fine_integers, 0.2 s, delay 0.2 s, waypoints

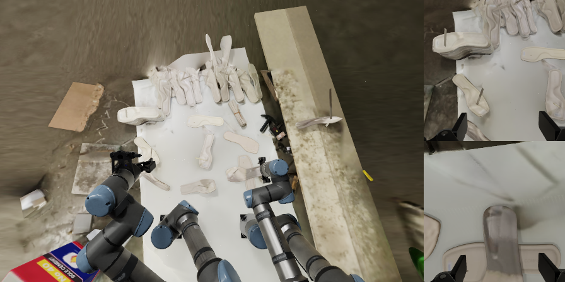R 336 -301 104, 0 1 -100, -99 -14 0, 87. L 370 302 427, 47 0 -88, 0 -100 0, 88. Camera 286 -2 1215, 21 0 -98, 0 -100 0
33560,-30101,10381,-23665,20608,62,8720,37047,30193,42714,30447,71,7685,8753

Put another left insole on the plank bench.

33282,-29932,8783,-23674,20510,-98,8760,37048,30194,42719,30447,71,7687,8756
